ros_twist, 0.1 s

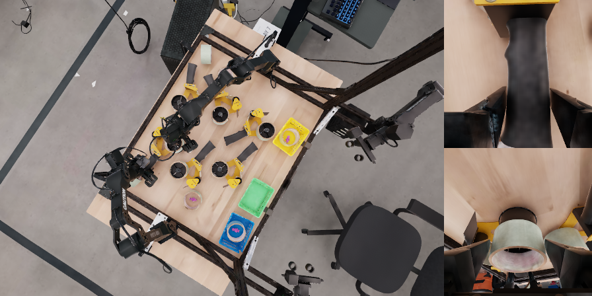R 175 80 82, 15 41 -90, -92 38 2, 78. L 243 260 36, -7 -33 -94, -98 17 1, 40. Camera -53 80 1090, 4 -7 -100, -86 -51 0

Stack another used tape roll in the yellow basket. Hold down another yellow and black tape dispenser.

right_twist: {linear: {x: -0.013, y: -0.002, z: 0.130}, angular: {x: 0.01, y: 0.00, z: 0.03}}
right_gripper: {position: 0.038}
left_twist: {linear: {x: 0.000, y: 0.000, z: 0.000}, angular: {x: 0.00, y: 0.00, z: 0.00}}
left_gripper: {position: 0.000}
